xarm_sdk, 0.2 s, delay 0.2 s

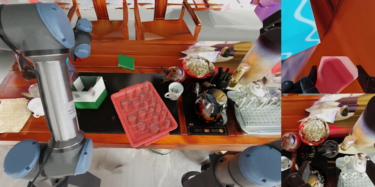R 380 -444 422, 48 1 -88, -1 -100 -1, 87. L 695 452 15, 18 47 -86, 94 -34 1, 65. Camera -113 -4 753, 57 2 -82, 3 -100 -1
right.set_servo_cartesian([379.8, -443.7, 422.2, -179.0, -28.7, -1.2])
right.set_gripper_position(845)
left.set_servo_cartesian([695.2, 452.0, 14.5, 179.5, -30.1, 70.4])
left.set_gripper_position(626)

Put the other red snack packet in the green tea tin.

left.set_servo_cartesian([691.9, 451.0, 28.8, 180.5, -29.4, 69.6])
left.set_gripper_position(241)
